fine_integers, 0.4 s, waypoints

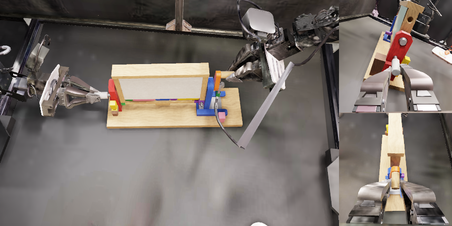R 193 -131 154, -7 70 -71, 99 10 1, 13. L 154 176 71, 4 -99 -16, -92 -10 38, 13. Camera -168 -42 699, 42 5 -90, 11 -99 -1
19264,-13063,15383,-16573,-18415,-6911,1298,15388,17626,7125,15288,-9833,8826,1263

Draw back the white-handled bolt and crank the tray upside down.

16630,-13434,14881,-16488,-18414,-7061,0,15393,17587,7142,15276,-9934,8813,0
